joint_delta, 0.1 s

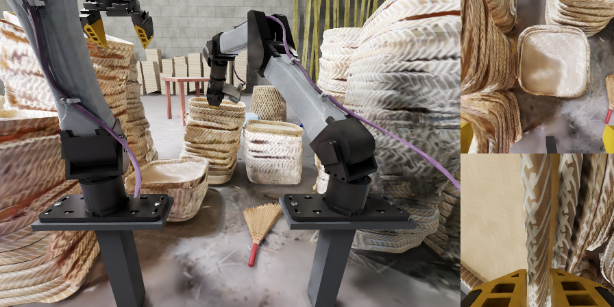R joints 27 145 141 -52 7 117, 558 52 363, 55 14 -83, -84 8 -54, 12. L joints 12 76 97 -84 5 12, 270 255 552, 46 1 -89, -1 -100 -1, 93. Camera -310 -2 485, 93 -1 -37, -1 -100 1

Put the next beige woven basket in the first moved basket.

R501470510476500501488 L500500500500500500501
